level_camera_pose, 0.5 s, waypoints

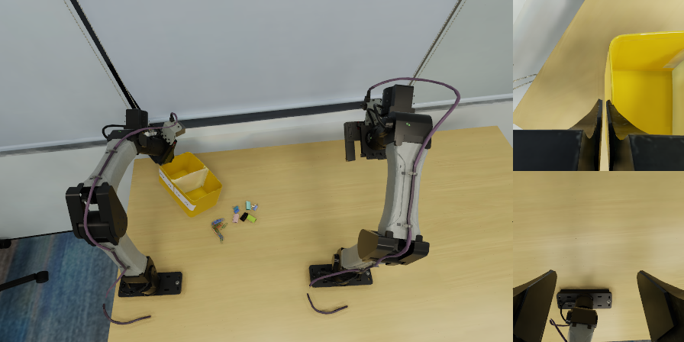R 294 672 434, -2 88 48, 100 -1 5, 87. L -317 853 547, 43 81 40, 68 1 -74, 4. Camera 998, -1 87 50, 100 1 0
R574668359498588548600499505087 L421713387543581540568501426004

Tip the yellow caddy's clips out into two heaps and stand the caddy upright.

L426713387548580537562499422000
